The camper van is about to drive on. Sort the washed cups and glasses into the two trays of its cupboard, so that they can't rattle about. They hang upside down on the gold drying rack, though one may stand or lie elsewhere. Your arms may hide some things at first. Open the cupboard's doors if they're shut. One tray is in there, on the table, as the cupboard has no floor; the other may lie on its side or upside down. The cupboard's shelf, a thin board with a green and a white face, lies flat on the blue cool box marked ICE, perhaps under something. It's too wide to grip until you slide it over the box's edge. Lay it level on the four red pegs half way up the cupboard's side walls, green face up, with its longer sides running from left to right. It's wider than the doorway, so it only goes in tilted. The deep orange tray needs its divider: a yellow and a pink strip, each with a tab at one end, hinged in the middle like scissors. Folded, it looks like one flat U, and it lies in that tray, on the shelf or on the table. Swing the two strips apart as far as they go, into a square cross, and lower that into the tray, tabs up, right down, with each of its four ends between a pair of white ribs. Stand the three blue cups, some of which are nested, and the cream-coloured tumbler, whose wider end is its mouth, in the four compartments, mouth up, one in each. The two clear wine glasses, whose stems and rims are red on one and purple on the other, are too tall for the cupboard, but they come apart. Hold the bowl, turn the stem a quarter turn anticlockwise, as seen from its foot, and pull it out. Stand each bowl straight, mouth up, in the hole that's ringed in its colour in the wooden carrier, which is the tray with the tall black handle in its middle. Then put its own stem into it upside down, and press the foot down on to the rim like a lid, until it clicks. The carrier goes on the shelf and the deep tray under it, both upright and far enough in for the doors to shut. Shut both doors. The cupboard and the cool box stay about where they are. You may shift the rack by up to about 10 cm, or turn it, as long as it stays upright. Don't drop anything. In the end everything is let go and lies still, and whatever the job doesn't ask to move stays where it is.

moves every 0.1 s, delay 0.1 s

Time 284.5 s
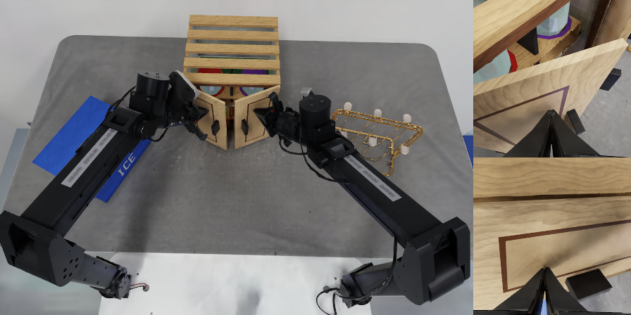C566 R509659356435542563531591471000 L483659355559565549565499424000

R494500518499504501500 L504497522502496500500
R498502514499503500500 L501497517502496500500
R499503510 L500497513502497500500
R501503509 L499497512502497500500
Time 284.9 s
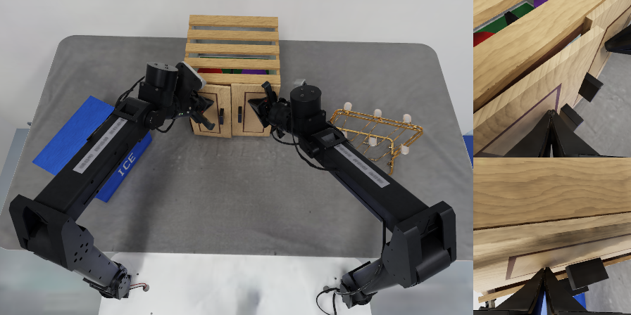C566 R507658361436542564530591470000 L484659360558564550567498425000

R503502509500503500500 L499498509
R504501508501504500500 L498498507
R504500507501504500500 L498498507
R505500507501504500500 L498498506
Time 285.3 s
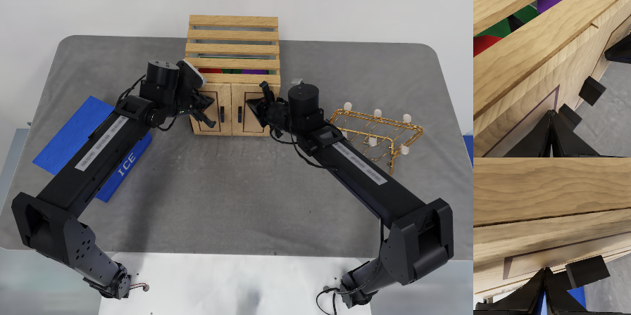C566 R506659361435543563530590469000 L485659361558564551567498426000

R507499500501504499514 L496496499502498501514
R509498493501504499507 L494494493502498501507
R511496481501503499519 L492492482501499501519
R508496474500500500515 L492491477501499500515
R502498479499499501510 L494495482500499500509
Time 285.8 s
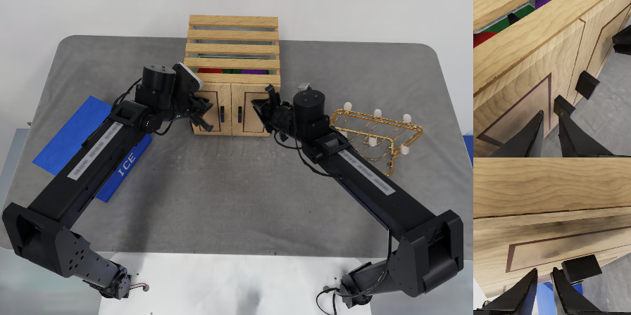C566 R510657357439542567530591470017 L483657357557564552568499426017

R502500482498499501531 L495496486500499501530
R503501482498499500529 L494497486500499501529
R503500482498499500516 L494496485500500501516
R502501484 L495497488
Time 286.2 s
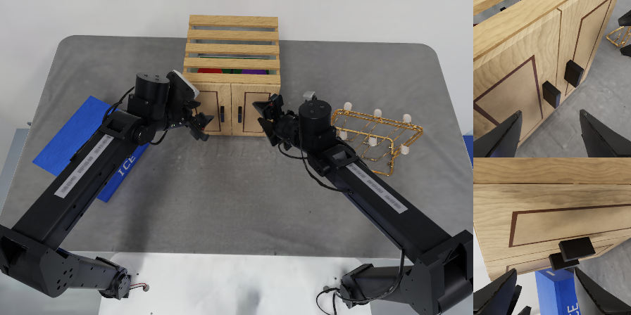C566 R511655351438541567529591471050 L481655351557564552568500427050

R501503488 L497499492
R500503490498499500519 L498499493500499500519
R500503490498499500519 L497498493500499500519
R501503489498499500511 L497497494500499500510
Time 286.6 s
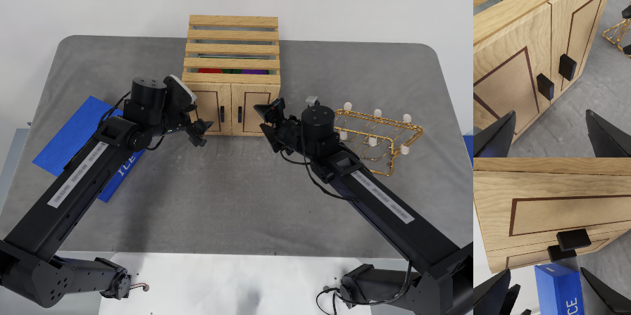C566 R512655347438541567529591471064 L480654347557564552568499426064

R501502489 L497497494
R501502489 L497499493
R500503492 L497499495
R499504495 L498499498
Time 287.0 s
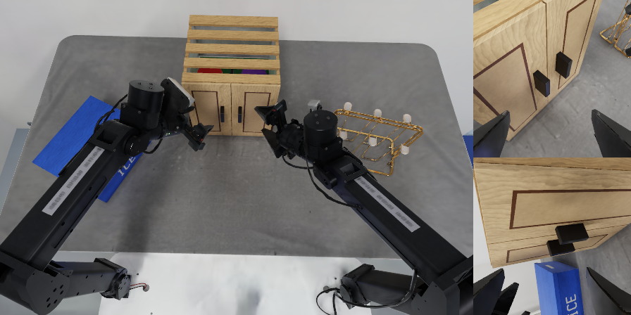C566 R513654344438541567529591471070 L479653345557564552568499427069

R499504496
R499504496
R499504496
R498502497
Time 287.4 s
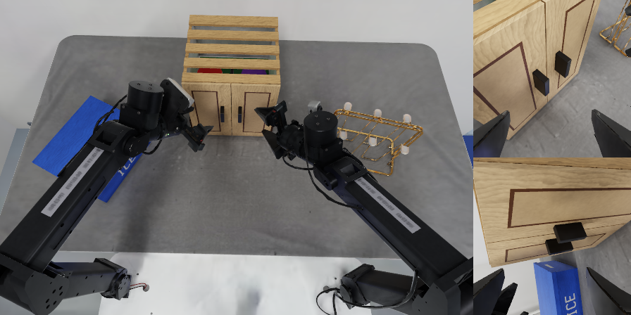C566 R513655344438542566529591470070 L479653345557564552568499427069

R498501498
hold
hold
hold
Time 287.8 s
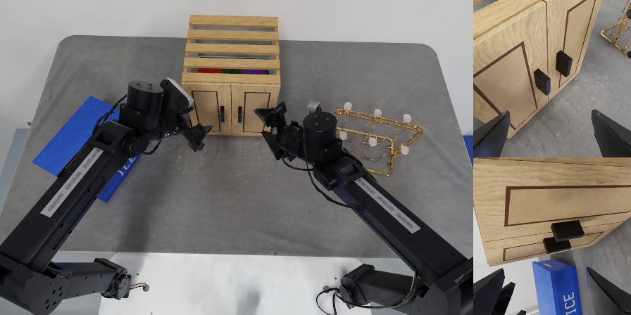C566 R513655344438542566529591469070 L479653345556564552568499427069

hold
hold
hold
hold
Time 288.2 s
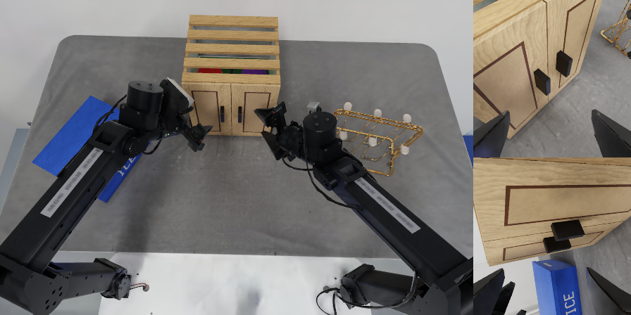C566 R513655344438542566529591469070 L479653345556564552568499427069

hold
hold
hold
hold
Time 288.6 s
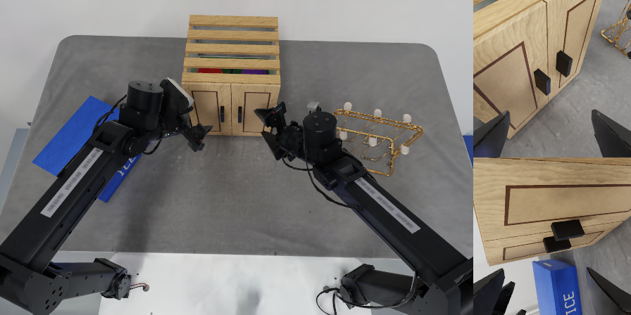C566 R513655344438542566529591469070 L479653345556564552568499427069

hold
hold
hold
hold
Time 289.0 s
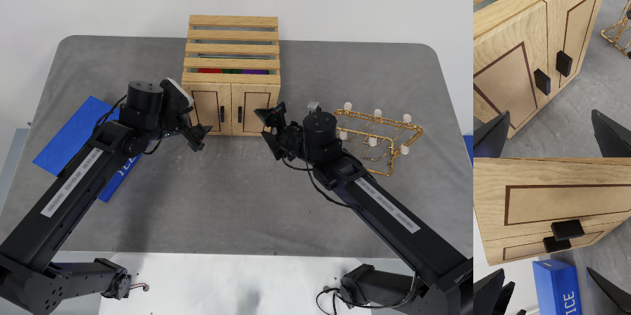C566 R513655344438542566529591469070 L479653345556564552568499427069

done
